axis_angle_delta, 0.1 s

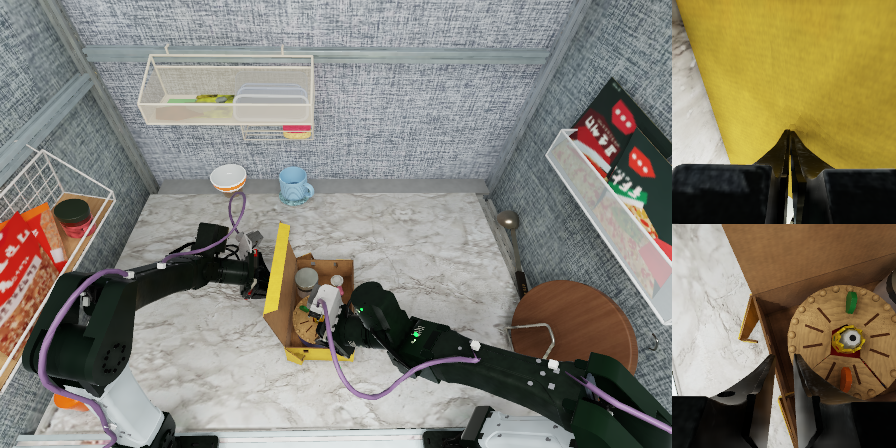R 198 4 123, 29 81 -51, 94 -33 0, 15. L 314 97 107, 15 -88 -46, -1 -47 88, 0. Camera -76 -17 806, 65 -2 -76, -2 -100 1

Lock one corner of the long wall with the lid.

right position: -1.6 1.4 0.3; rotation: 0.29 -0.04 0.96 13.8
left position: 0.1 0.1 -0.3; rotation: 0.49 0.71 0.50 0.5
